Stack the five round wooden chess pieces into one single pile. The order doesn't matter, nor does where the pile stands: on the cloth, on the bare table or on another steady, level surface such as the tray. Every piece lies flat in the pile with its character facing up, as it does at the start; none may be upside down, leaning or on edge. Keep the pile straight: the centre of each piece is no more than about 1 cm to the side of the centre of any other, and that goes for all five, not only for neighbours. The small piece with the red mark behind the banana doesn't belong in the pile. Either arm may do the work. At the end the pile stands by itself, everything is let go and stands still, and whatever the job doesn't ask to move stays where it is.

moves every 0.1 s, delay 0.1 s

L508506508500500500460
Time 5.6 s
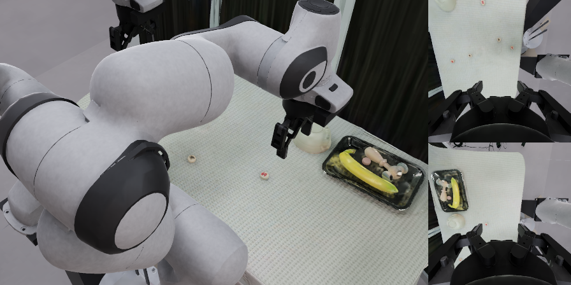C547 R545680417500600499434500425085e464594331 L450678500501600501433501426085e372594414

L516513515499500501460
L523519522499500501462
L525519523499500501472
L524516522500500500481
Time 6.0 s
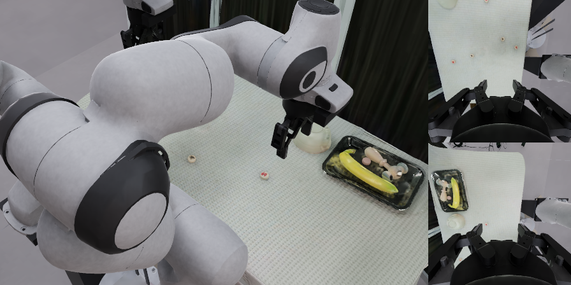C547 R545680417500600499434500425085e464594331 L458685508500600500433500426055e379590422

L515510513500500500489
L516511514
L518513516
L525519522
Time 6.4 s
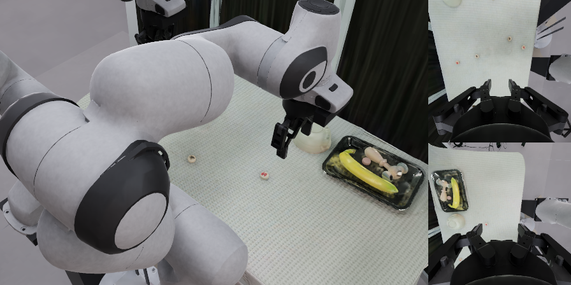C547 R545680417500600499434500425085e464594331 L465689514501600500433501426044e387587432

L517515515
L515511514
L517512516
L524520523
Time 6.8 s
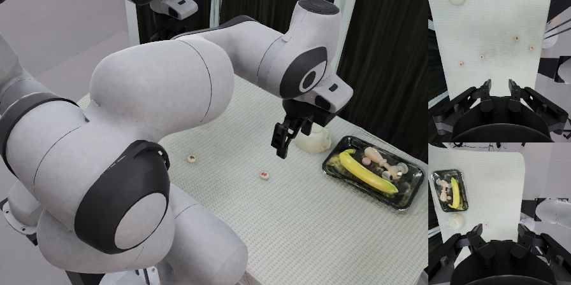C547 R545680417500600499434500425085e464594331 L472695520501600500433501426044e396586441

L517516516
L515511514
L516511516
L523521522
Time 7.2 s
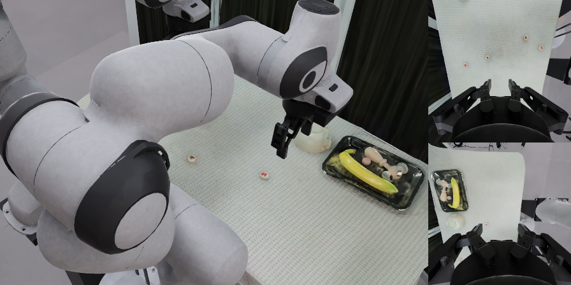C547 R545680417500600499434500425085e464594331 L479701527501600500433501426044e404587450

L517517516
L515512514
L517511516
L523521522
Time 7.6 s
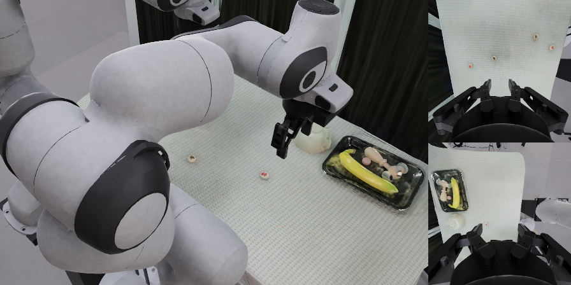C547 R545680417500600499434500425085e464594331 L486708534501600500433501426044e412590459

L517518515
L515513513
L516513515
L523522522
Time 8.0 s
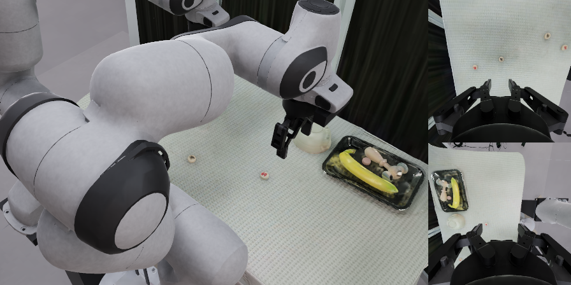C547 R545680417500600499434500425085e464594331 L493714540500600500433500426044e420595467

L516519515
L515514514
L516513515
L522523521
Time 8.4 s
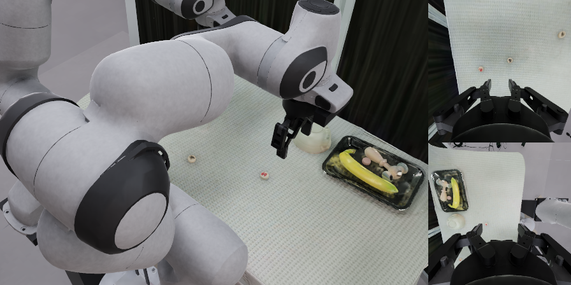C547 R545680417500600499434500425085e464594331 L500721547501600500433501426044e427601475

L515519514
L513515513
L514516515
L518525518
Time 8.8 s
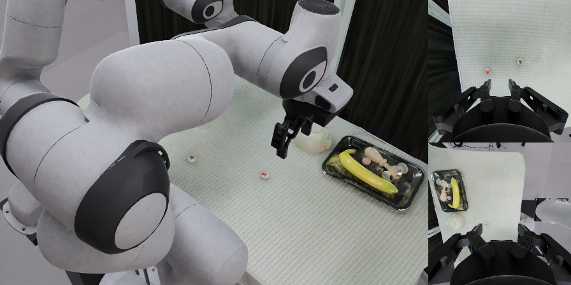C547 R545680417500600499434500425085e464594331 L506729553501600500433501426044e433608481

L514521513
L509513509
L506510507
L506516506
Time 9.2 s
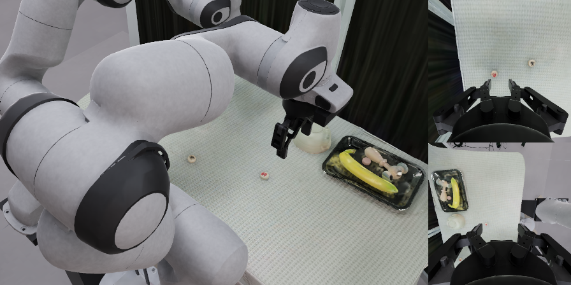C547 R545680417500600499434500425085e464594331 L511736557500600500433500426044e437615486

L506516505
L505509505
L503506504
L502507504
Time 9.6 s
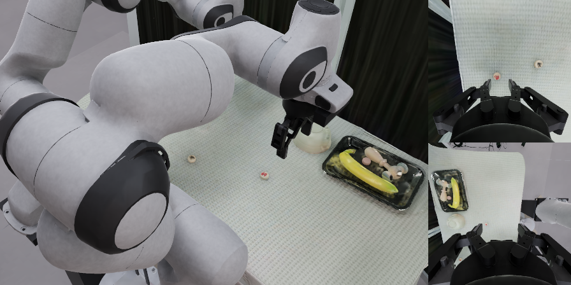C547 R545680417500600499434500425085e464594331 L513741559500600500433500426044e440619488

L503508503
L503507504
L503507504
L502505502
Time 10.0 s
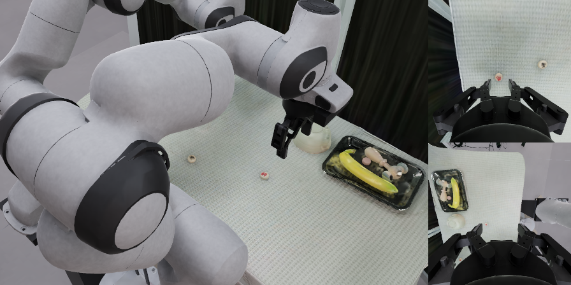C547 R545680417500600499434500425085e464594331 L514744560500600500433500426044e441621489

L501503501
hold
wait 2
L501506500
L502511500
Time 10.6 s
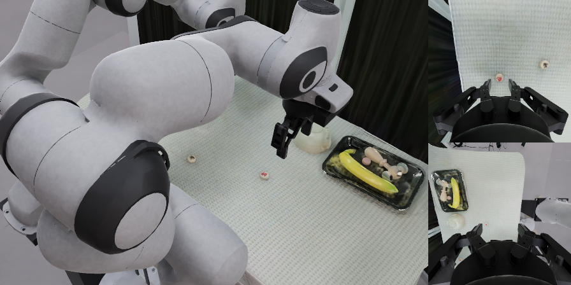C547 R545680417500600499434500425085e464594331 L514745560500600500433500426044e441622490

L503514500
L502511501
L501506501
L501506501
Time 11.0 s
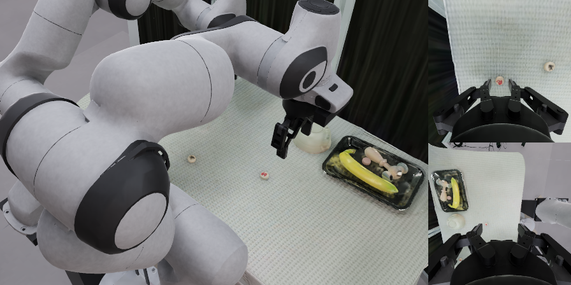C547 R545680417500600499434500425085e464594331 L515749560500600500433500426044e443624490

L501508500
L501509500
L500507501
L500503501
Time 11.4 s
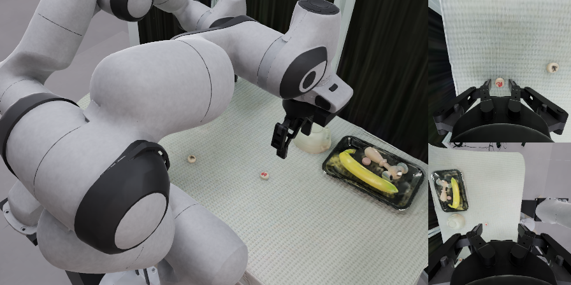C547 R545680417500600499434500425085e464594331 L515752559500600500433500426044e443626491

hold
hold
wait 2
L500501501500500500460
L500501501500500500460
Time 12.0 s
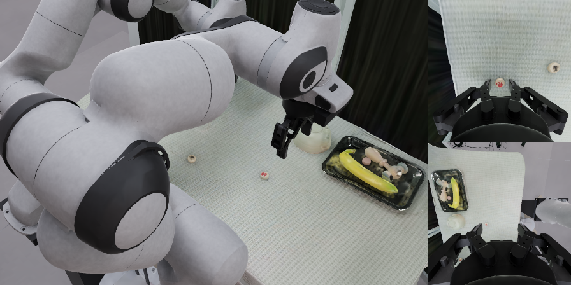C547 R545680417500600499434500425085e464594331 L515752560500600500433500426041e443626491

L500501500500500500460
L500500500500500500468
L500499500500500500477
L500499500500500500478
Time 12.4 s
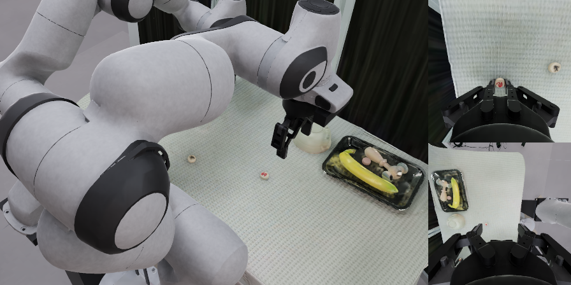C547 R545680417500600499434500425085e464594331 L515752560500600500433500426022e443625491

L500488500500500500478
L500478500500500500478
L494477485
L489486470
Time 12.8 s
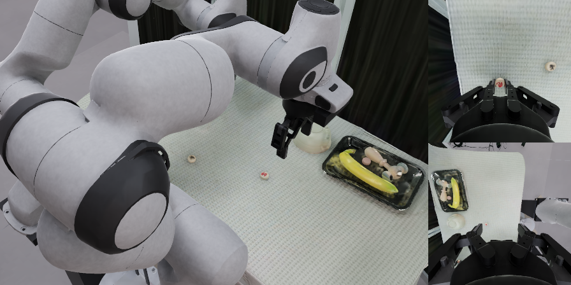C547 R545680417500600499434500425085e464594331 L515745559500600500433500426022e442622489

L486494461
L492496479
L491495481
L490497475
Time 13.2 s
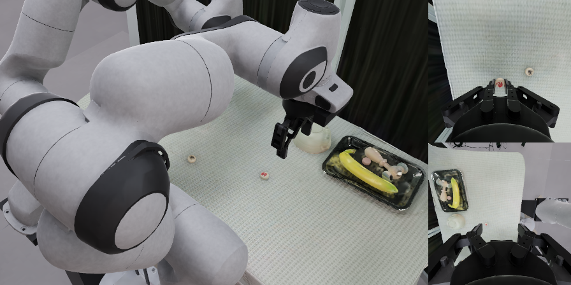C547 R545680417500600499434500425085e464594331 L511743548500600500433500426022e438613483

L487496462
L492495476
L491496480
L488499476
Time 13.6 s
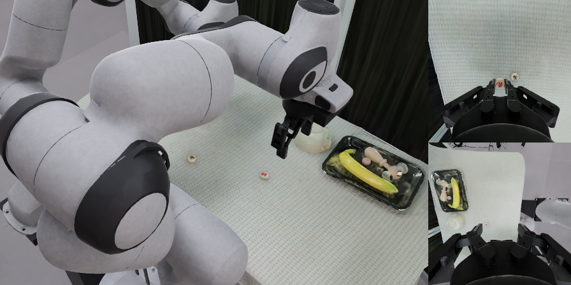C547 R545680417500600499434500425085e464594331 L507742537500600500433500426022e435607477

L486497463
L492496475
L492497479
L489499475
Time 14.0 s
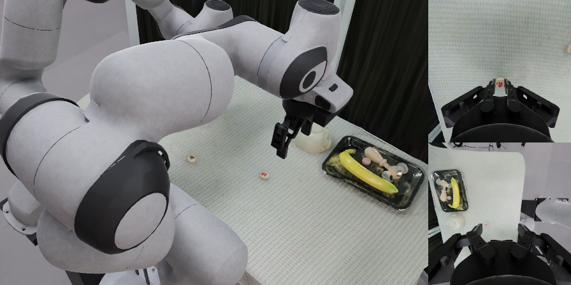C547 R545680417500600499434500425085e464594331 L503741526500600500433500426022e432602472

L486497463
L491496476
L491497480
L489499476
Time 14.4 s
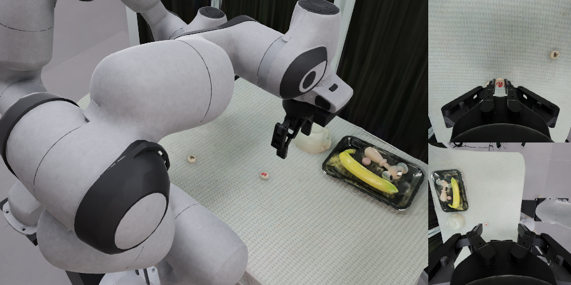C547 R545680417500600499434500425085e464594331 L499741516500600500433500426022e429598467

L486498463
L492497475
L491498480
L490499476
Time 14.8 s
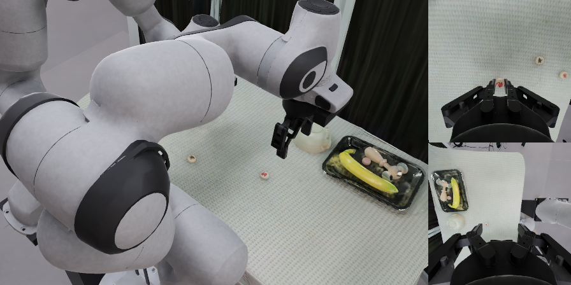C547 R545680417500600499434500425085e464594331 L495740505500600500433500426022e425595462

L486497463
L492496475
L491498480
L490499476
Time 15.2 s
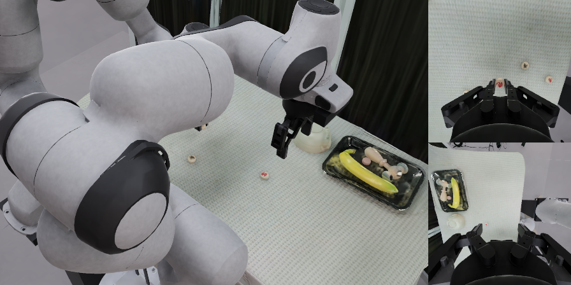C547 R545680417500600499434500425085e464594331 L490739492500600500433500426022e421592456

L487499465
L491497475
L493498484
L494499487
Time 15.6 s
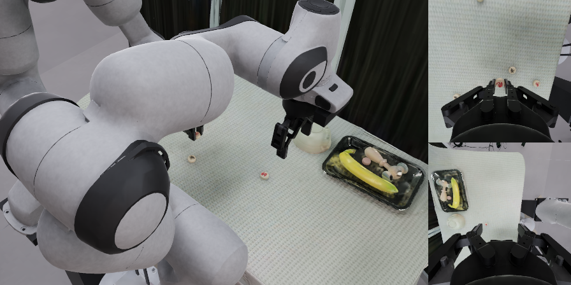C547 R545680417500600499434500425085e464594331 L487739483500600500433500426022e418590452

L494499482
L494498485
L495499490
L496499492
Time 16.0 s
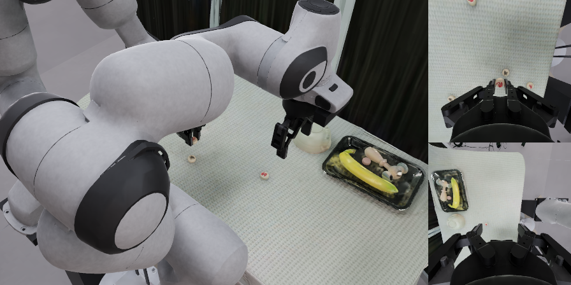C547 R545680417500600499434500425085e464594331 L485739478500600500433500426022e417590450

L497499491
L497499491
L497499493
L497500493
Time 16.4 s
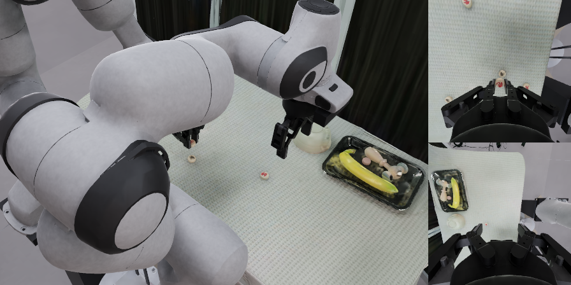C547 R545680417500600499434500425085e464594331 L484738475500600500433500426022e415589449

L498500495
L499499497
hold
hold
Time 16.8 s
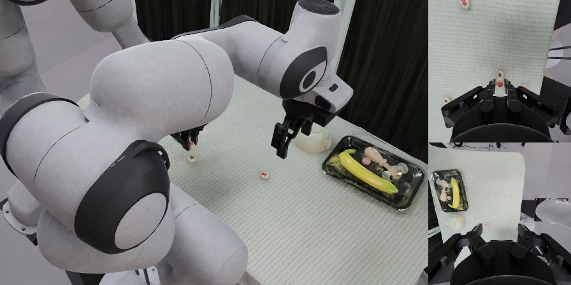C547 R545680417500600499434500425085e464594331 L484738473500600500433500426022e415589449

hold
hold
hold
hold
hold
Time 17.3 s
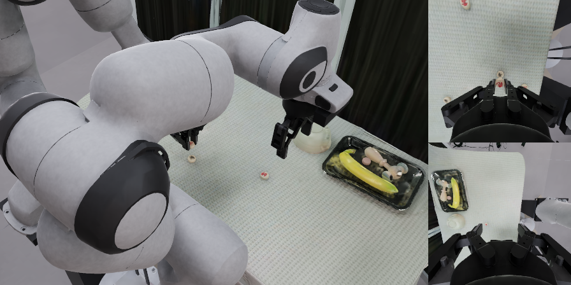C547 R545680417500600499434500425085e464594331 L484738473500600500433500426022e416589449

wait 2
L501509499
L502516498
L503519498
L504515499
L503509500
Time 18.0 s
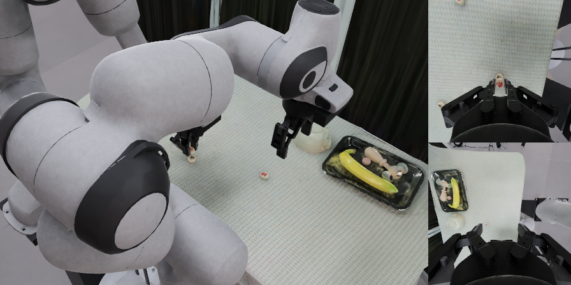C547 R545680417500600499434500425085e464594331 L484744472500600500433500426022e420591452

L503509500
L502506500
L502506501
L501506501
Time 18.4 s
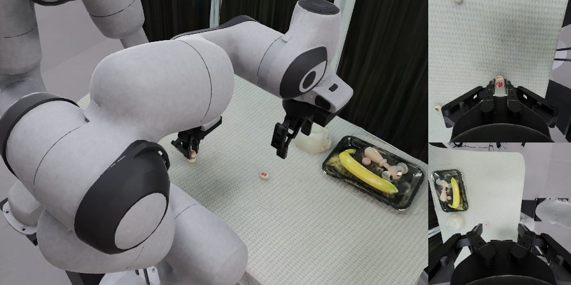C547 R545680417500600499434500425085e464594331 L485746472500600500433500426022e423592453

L501509501
L501509501
L502505501
L502501501
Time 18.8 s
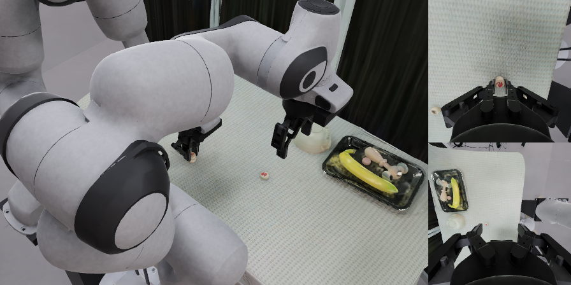C547 R545680417500600499434500425085e464594331 L484749472500600500433500426022e425593454

hold
hold
hold
hold
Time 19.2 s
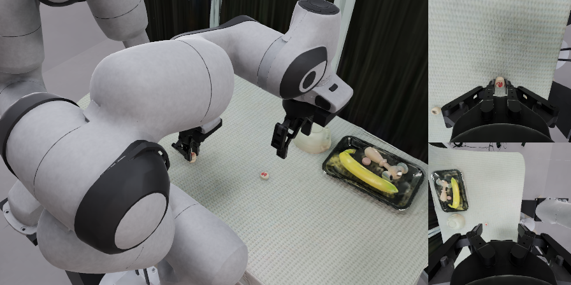C547 R545680417500600499434500425085e464594331 L485749472500600500433500426022e425593455

hold
hold
L500501500500500500522
L500501500500500500522
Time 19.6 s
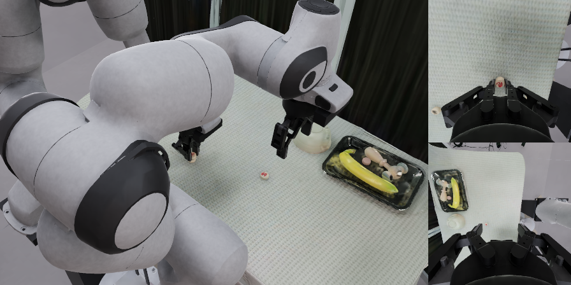C547 R545680417500600499434500425085e464594331 L485749472500600500433500426022e425593455

L500500500500500500522
L500499500500500500515
L500488500500500500506
L500476500
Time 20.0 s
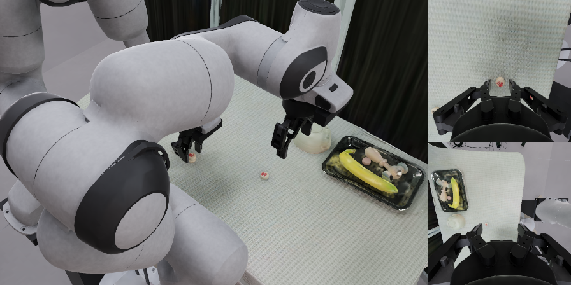C547 R545680417500600499434500425085e464594331 L485748472500600500433500426044e424593454

L513477496
L525488491
L534499488
L535499489
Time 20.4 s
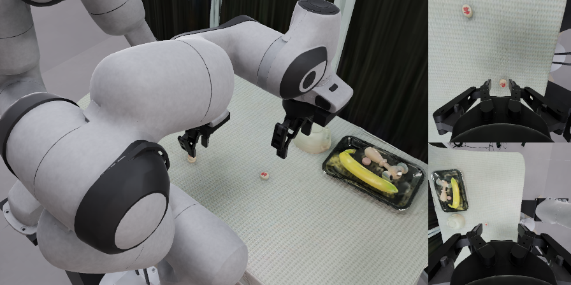C547 R545680417500600499434500425085e464594331 L494742469500600500433500426044e423592451

L533497491
L533499490
L534502489
L534501491
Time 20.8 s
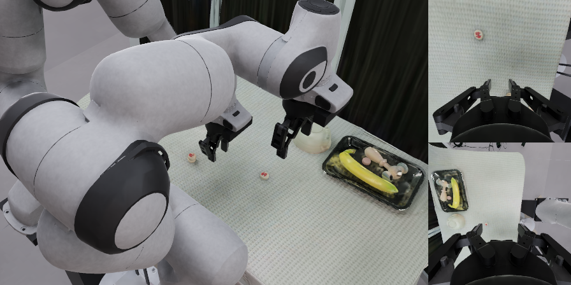C547 R545680417500600499434500425085e464594331 L508741465500600500433500426044e430595452

L534500491
L533501490
L533503490
L530503491
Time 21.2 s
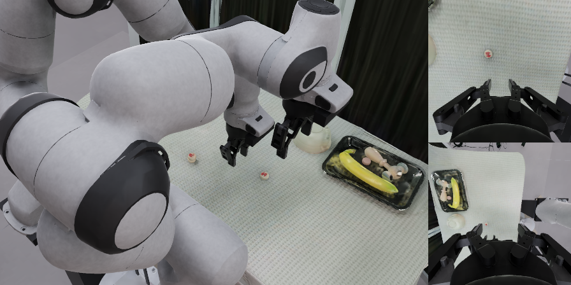C547 R545680417500600499434500425085e464594331 L522742461500600500433500426044e437599453

L520502495
L515503496
L514504497
L515505496
